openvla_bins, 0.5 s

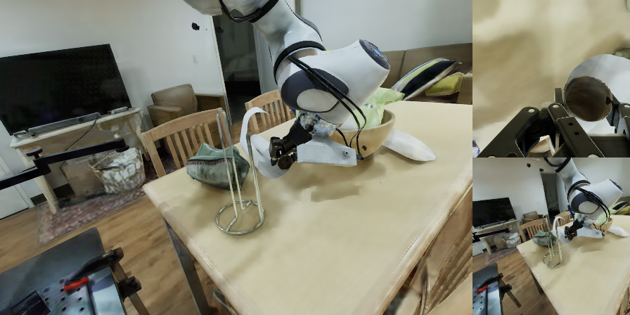R 127 12 646, -30 53 80, -95 -8 -30, 44. Camera 396, -16 -89 -43

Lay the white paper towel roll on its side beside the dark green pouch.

125 140 151 128 128 129 11
